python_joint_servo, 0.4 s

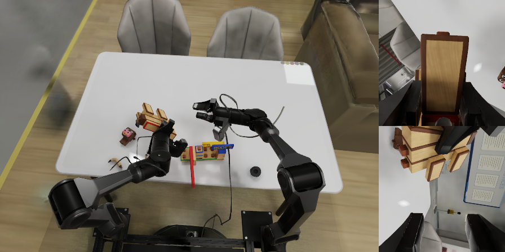R joints 16 103 -75 -88 -59 -22, 382 13 251, 26 94 -22, 2 22 98, 40. L joints -51 84 -52 73 56 19, 326 151 203, 85 15 -51, -50 54 -68, 31. Camera -101 13 960, 51 4 -86, 7 -100 0
right.servo_j([0.281, 1.802, -1.314, -1.529, -1.022, -0.381])
right.gripper.move(0.040)
left.servo_j([-0.894, 1.474, -0.912, 1.267, 0.969, 0.335])
left.gripper.move(0.031)

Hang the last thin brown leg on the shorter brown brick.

right.servo_j([0.277, 1.802, -1.310, -1.529, -1.034, -0.381])
right.gripper.move(0.039)
left.servo_j([-0.831, 1.510, -0.959, 1.123, 0.962, 0.116])
left.gripper.move(0.000)
